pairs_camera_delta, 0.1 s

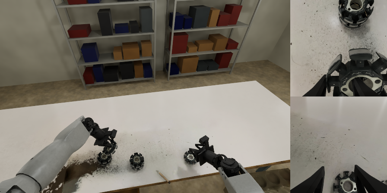R 272 287 799, -44 -11 89, 86 -32 39, 43. L -201 281 853, 50 66 56, -15 70 -70, 35. Base. Camera 912, -3 -76 -65

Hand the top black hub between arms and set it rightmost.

R: position x=-22 y=+0 z=-4 rotation rx=+2.2 ry=-9.7 rz=-3.3 grip=+1 | L: position x=+30 y=-3 z=-9 rotation rx=-0.1 ry=+5.6 rz=-8.9 grip=-17 | base forward=+0 left=+0 turn_left=+0.0
